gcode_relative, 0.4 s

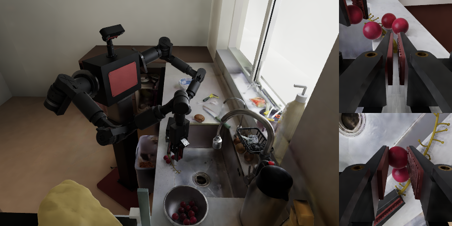R 548 -184 38, 0 0 -100, -26 -97 0, 21. L 473 -157 16, 36 -89 -28, -93 -37 0, 5. Camera 929 -826 824, -46 68 -57, 83 56 0

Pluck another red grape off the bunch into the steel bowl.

T1 G91 G1 X16.4 Y-9.0 Z4.4 A0.6 B-1.1 C-3.4 S19.8
T2 G91 G1 X0.0 Y0.0 Z0.0 A0.0 B0.0 C0.0 S0.0
